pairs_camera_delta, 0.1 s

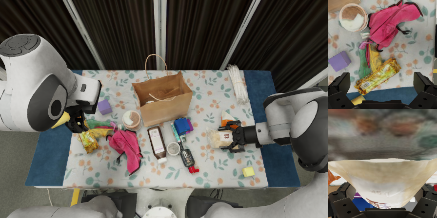R 261 134 862, -82 20 53, -2 92 -38, 76. L -253 24 630, 1 42 91, -7 90 -42, 85. Camera 878, -1 -39 -92

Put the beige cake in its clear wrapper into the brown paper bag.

R: position x=-1 y=+2 z=+2 rotation rx=-0.4 ry=+0.4 rz=-0.1
